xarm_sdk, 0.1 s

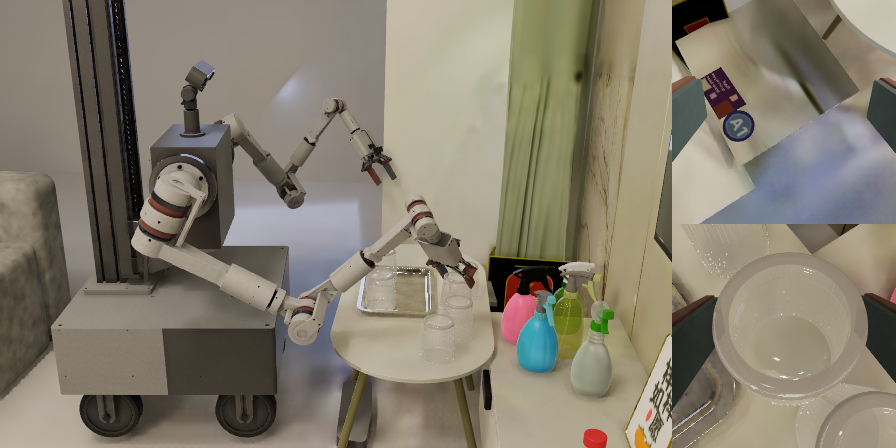R 743 -221 108, 42 45 -79, 74 -68 0, 68. L 608 488 154, 51 -43 -74, -64 -77 1, 78. Base. Camera 436 -1885 867, 0 94 -34, 100 0 0
right.set_servo_cartesian([742.7, -220.8, 108.4, 179.9, -38.2, 47.5])
right.set_gripper_position(743)
left.set_servo_cartesian([607.8, 488.4, 154.0, 179.4, -42.1, -39.5])
left.set_gripper_position(849)
base.move(0.0, 0.0, 0.0)

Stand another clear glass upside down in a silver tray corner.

right.set_servo_cartesian([724.6, -208.0, 106.8, 179.7, -36.6, 40.5])
right.set_gripper_position(303)
left.set_servo_cartesian([607.7, 488.4, 153.8, 179.4, -42.1, -39.5])
